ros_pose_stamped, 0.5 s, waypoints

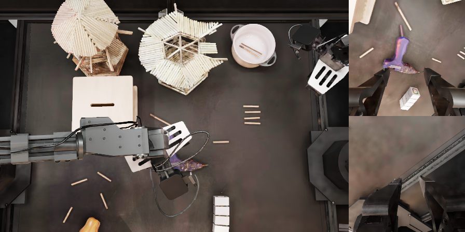R 215 -370 106, -2 -2 -100, 76 -65 -1, 25. L 49 2 108, 1 -26 -97, 47 -85 23, 58. Camera -2 -3 871, 16 -1 -99, -1 -100 1
right_pose: {position: {x: 0.2149, y: -0.3703, z: 0.1059}, orientation: {x: 0.907, y: 0.421, z: -0.013, w: 0.002}}
right_gripper: {position: 0.0251}
left_pose: {position: {x: 0.0495, y: 0.0025, z: 0.1075}, orientation: {x: 0.961, y: 0.242, z: -0.027, w: 0.127}}
left_gripper: {position: 0.0582}

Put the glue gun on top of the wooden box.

right_pose: {position: {x: 0.2149, y: -0.3703, z: 0.1059}, orientation: {x: 0.907, y: 0.420, z: -0.013, w: 0.002}}
right_gripper: {position: 0.0261}
left_pose: {position: {x: 0.0478, y: -0.0017, z: 0.0578}, orientation: {x: 0.995, y: 0.100, z: 0.001, w: 0.004}}
